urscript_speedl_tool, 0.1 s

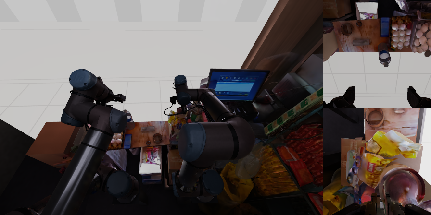R 188 797 614, 22 97 -7, -8 9 99, 17. L -264 547 493, 1 88 48, -100 2 -2, 87. Camera 1161, 1 77 64, 100 -1 0

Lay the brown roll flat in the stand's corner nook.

speedl(in_tool([-0.007, -0.019, -0.045, 0.00, 0.00, 0.00]), a=5) # right
rq_move(186) # right
speedl(in_tool([0.000, 0.000, 0.000, 0.00, 0.00, 0.00]), a=5) # left
rq_move(0) # left
